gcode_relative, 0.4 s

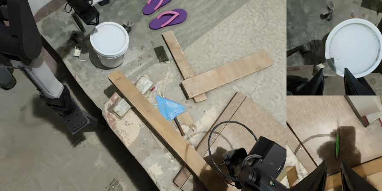R 353 -227 99, 27 -7 -96, -32 -95 -3, 27. L 303 527 92, 25 1 -97, 0 -100 -1, 36. Camera 141 2 744, 18 21 -96, 78 -62 1

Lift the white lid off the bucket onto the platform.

T1 G91 G1 X0.2 Y0.0 Z-0.4 A0.1 B0.2 C0.1 S26.2
T2 G91 G1 X0.0 Y0.7 Z-0.3 A-0.1 B0.1 C0.1 S36.5
